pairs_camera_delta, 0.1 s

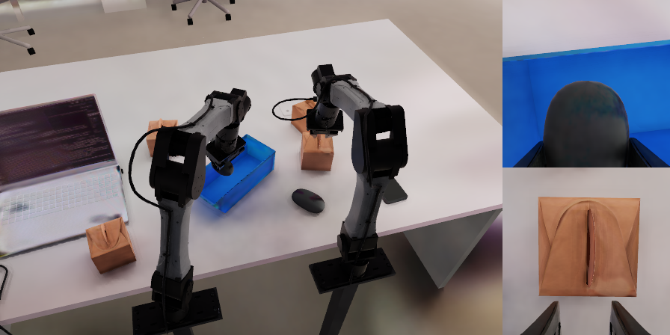R 209 -101 1178, 1 40 92, 100 4 -3, 33. L -83 -15 1128, -14 54 83, 70 -54 47, 48. Camera 938, -1 -69 -73

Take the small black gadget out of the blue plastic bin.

R: position x=+0 y=+0 z=+0 rotation rx=+0.0 ry=+0.0 rz=+0.1 grip=-1 | L: position x=-22 y=+5 z=-33 rotation rx=+1.9 ry=+1.1 rz=-1.0 grip=-10
